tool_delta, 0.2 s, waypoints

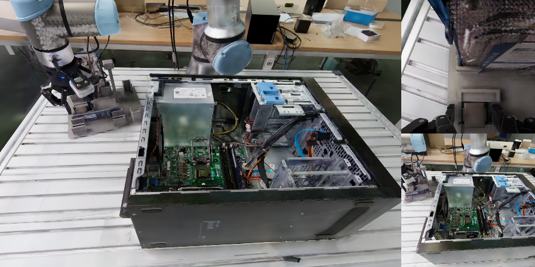R -343 444 529, -6 99 13, 92 1 40, 54. Camera 468, 4 71 71, 100 -6 0

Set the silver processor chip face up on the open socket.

R500501502500500500499
